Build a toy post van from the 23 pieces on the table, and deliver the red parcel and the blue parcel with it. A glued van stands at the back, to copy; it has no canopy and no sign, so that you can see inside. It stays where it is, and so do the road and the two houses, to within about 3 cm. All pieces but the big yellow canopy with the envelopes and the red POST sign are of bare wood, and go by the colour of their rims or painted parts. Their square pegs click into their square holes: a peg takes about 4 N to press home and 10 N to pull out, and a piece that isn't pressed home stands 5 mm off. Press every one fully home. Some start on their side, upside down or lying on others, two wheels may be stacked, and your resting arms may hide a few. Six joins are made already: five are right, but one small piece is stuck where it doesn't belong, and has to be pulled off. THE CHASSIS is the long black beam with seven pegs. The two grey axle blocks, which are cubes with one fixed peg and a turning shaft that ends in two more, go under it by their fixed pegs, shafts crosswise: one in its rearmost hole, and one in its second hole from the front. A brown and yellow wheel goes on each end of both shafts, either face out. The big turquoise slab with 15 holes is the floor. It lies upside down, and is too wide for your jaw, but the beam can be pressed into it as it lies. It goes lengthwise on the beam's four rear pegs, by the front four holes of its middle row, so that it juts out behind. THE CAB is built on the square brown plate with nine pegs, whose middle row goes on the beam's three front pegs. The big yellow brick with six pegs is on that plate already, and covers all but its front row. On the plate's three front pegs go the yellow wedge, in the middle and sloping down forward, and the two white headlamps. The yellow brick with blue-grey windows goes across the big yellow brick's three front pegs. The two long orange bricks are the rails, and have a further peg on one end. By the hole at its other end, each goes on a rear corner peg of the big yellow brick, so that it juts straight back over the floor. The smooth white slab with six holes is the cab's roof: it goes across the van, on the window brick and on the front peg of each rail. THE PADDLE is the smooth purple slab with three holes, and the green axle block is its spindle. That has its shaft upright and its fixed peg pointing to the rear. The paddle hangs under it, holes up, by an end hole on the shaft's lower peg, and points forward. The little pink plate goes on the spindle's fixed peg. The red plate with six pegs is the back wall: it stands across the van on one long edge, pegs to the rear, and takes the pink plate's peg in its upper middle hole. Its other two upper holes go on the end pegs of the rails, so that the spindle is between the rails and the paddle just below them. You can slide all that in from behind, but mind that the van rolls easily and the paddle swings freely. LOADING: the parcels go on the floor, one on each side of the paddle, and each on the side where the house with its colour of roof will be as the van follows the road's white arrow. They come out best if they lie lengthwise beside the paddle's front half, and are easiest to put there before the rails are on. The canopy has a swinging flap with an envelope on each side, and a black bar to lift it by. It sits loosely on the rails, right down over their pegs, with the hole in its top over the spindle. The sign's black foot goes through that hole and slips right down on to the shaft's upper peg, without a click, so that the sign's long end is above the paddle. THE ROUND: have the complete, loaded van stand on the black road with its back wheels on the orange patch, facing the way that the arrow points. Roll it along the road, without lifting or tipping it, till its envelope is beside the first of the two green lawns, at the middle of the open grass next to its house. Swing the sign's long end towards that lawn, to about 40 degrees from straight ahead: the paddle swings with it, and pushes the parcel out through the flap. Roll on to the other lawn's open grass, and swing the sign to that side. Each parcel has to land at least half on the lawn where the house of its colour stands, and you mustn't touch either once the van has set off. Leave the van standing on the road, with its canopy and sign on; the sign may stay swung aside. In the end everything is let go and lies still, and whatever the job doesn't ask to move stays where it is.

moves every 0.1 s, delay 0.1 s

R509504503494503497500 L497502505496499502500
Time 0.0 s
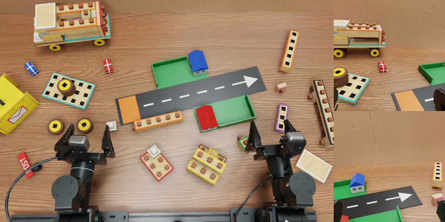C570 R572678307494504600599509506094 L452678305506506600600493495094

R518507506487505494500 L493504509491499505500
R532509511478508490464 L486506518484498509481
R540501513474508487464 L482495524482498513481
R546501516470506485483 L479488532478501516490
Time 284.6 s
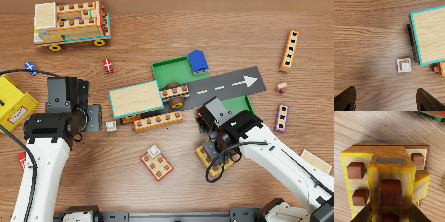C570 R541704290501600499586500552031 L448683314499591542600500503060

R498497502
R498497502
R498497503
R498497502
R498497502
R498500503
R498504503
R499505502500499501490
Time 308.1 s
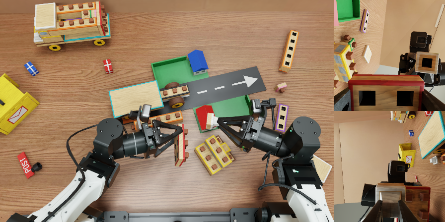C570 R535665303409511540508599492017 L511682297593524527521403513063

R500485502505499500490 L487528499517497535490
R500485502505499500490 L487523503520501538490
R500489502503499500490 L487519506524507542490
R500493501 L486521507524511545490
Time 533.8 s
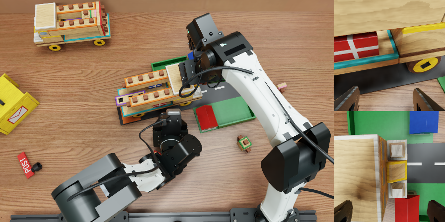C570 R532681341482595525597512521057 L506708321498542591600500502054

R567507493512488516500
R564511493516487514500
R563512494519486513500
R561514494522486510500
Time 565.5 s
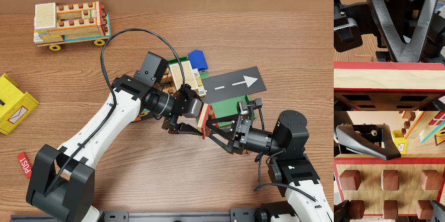C570 R528668299406518530517598494077 L529669302589533470468499405068

L500500500500500500524
R500498501
R500498501
R501498502
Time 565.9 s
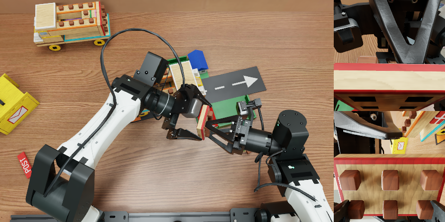C570 R528668299406518528517598496077 L529669302589533470468499405092

R508501500498503500490 L493497502
R514504498499503499490 L485494505
R522509498502505492490 L480490509
R526512498507505486490 L481486515506501497500
R530512503515505474490 L487486512507502498500
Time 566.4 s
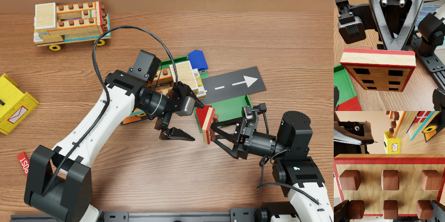C570 R534673297409526531522596482077 L522666303589534470470493405092

R533512509521504464490 L492489511507502500500
R538517513523498454490 L507494502508498508500
R542523515520494447490 L519500496508494517500
R545527516516487444490 L525517487504487520500
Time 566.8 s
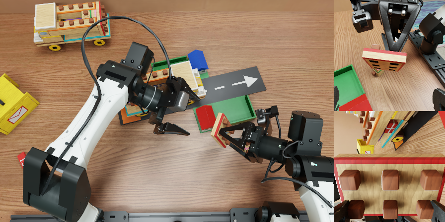C570 R543677296424554535555583490077 L523662305588540474471503405092

R546530514511482443490 L525534481500481519500
R546530511506475444490 L518555486493476516500
R546528509501471445490 L514566491490474513500
R546527508497466449490 L511569494489474508500
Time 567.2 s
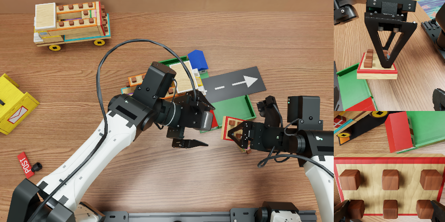C570 R554686299455586523589544508077 L532671298587548491484511402092

R545525507493463451490 L510567494489475505500
R538526506492466459490 L508565494489477502500
R531526505492469466490 L508564495490479500500
R521523502495479477490 L506568497489481500500
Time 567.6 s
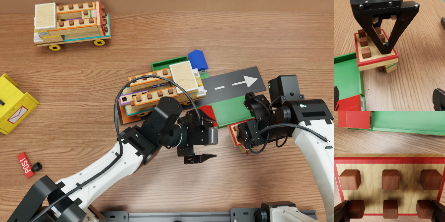C570 R564694301489599504592509538077 L538686296591541507503511401092

R512519500497487486490 L504575497487483501500
R508512499499494492490 L501569497488486503500
R506511498499497494490 L499562498489488503500
R505510495498498496490 L498542500492491504500
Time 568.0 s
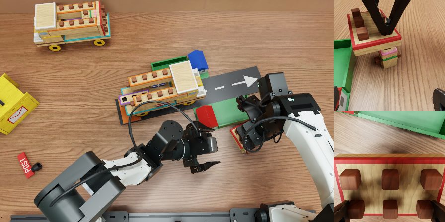C570 R566697302497600502588501547077 L540703294592537515515504401092

R504510494497499496490 L496529500494494505500
R504510494497499497490 L497517500497496504500
R504510494497499497490 L497514500498497504500
R503508495498499498490 L497514499498497504500
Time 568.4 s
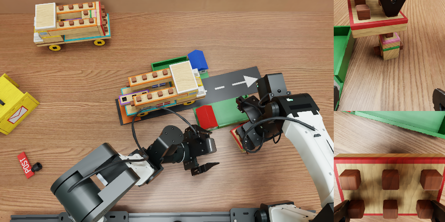C570 R566698301499600501588500547077 L540707294591539516518500402092

R502504497 L497514499498497504500
R501502499 L497513499498498503500
L498509500
L499504500
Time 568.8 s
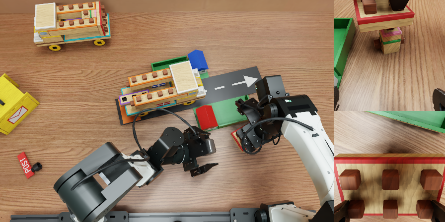C570 R567699300500600500588500548077 L539711294589542518520499402092

hold
hold
hold
R498502500
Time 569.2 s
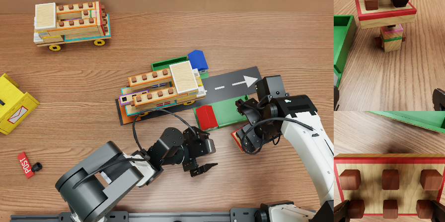C570 R567699300500600500588500548077 L539711294589542518520499402092

R496505500
R496505499
R497505498
R497505498499502500490
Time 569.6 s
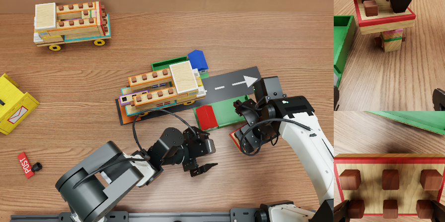C570 R566701300500600500587500550077 L539711294589542518520499402092

R497505498
R498505499
R499503499
hold
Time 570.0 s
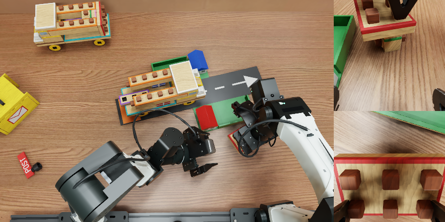C570 R565702300500600500587500550077 L539711294589542518520499402092

hold
hold
hold
R500500498499502500490
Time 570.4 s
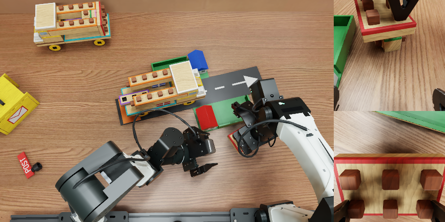C570 R565703299500600500587500549077 L539711294589542518520499402092

R501501496498501500490
R501501496
R501500496
R501500497
R501500497
R501500497
R501500497
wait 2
R500501498
R500502499
R500502499
R500503499
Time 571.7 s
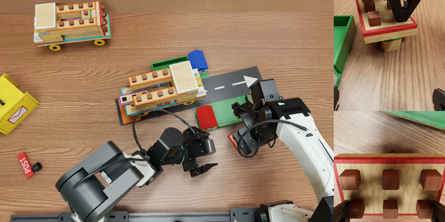C570 R565703299500600499588500548077 L539711294589542518520499402092

R500503500
R500503499499500499490
R500504499
R500504499
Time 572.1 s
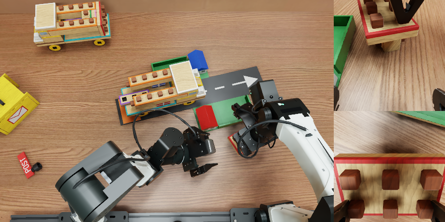C570 R565703298501600498588501548077 L539711294589542518520499402092

R501504499
R501504499
R501504499
R501504499
R501504499
R500504499
R500503499
R501504499
R501504499
R501504499
R501504499
R501504499
R500500499500500500490
R500497499501499500490
R500494499
R500491500
R502489501
R504487502
R505485507503499500490
R507483511504499501490
R504485514506499501490
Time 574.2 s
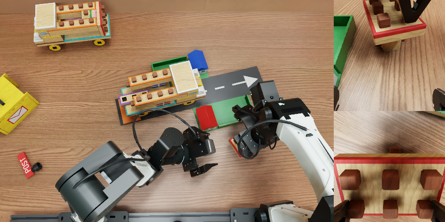C570 R566703296501600494588502548077 L539711294589542518520499402092

R501489514506499501490
R497492512505499501490
R495495510505499501490
R495495510505499501490
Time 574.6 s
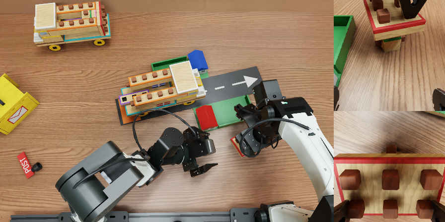C570 R567703297501600495588502548077 L539711294589542518520499402092

R496494509505499501490
R497494507504499500490
R497494507504500500490
R498494507504500500490
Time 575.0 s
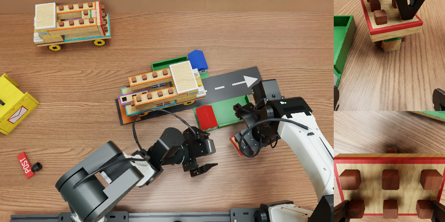C570 R566703297501600496588501548077 L539711294589542518520499402092

R498494507504500501490
R499494506503500501490
R499494506503500501490
R499494505
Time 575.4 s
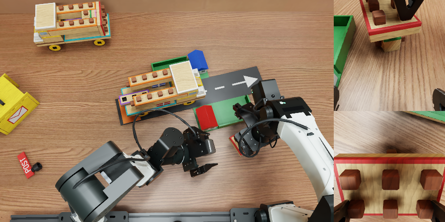C570 R566703298501600496588501548077 L539711294589542518520499402092

R499494505
R499494505
R499495504
R499497502
hold
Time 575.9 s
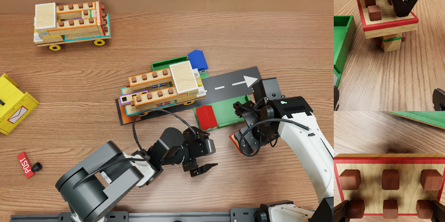C570 R566702299501600499588500548077 L539711294589542518520499402092

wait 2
R498501501
R497502501
R497503501
R497504500
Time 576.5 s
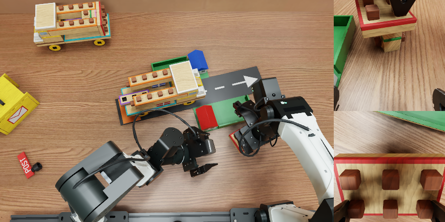C570 R565701300500600500587500548077 L539711294589542518520499402092

R498504499
R499504498
R499504497
R499504497
R500504497
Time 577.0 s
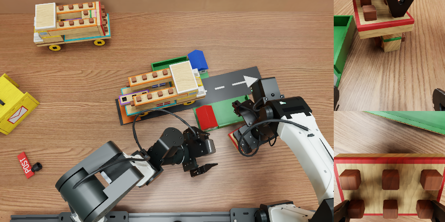C570 R565701300500600500588499548077 L539711294589542518520499402092

R500504497
R500504497
R500504497
R501504497
R501503497
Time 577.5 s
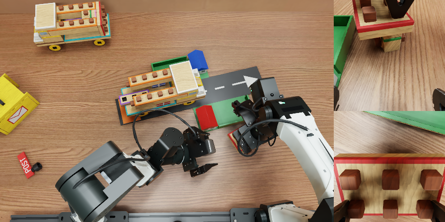C570 R565702300500600500588500548077 L539711294589542518520499402092

R501503497
R501503497
R500502498
hold
